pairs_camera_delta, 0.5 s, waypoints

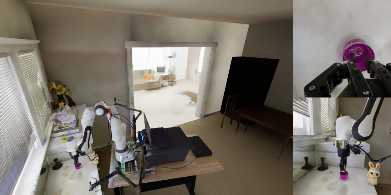R -724 704 1428, -2 91 42, 41 39 -83, 23. Camera 1011, 0 -93 -37

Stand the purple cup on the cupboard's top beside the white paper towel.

position x=+2 y=-11 z=-4 rotation rx=-2.0 ry=-10.4 rz=-6.7 grip=+40
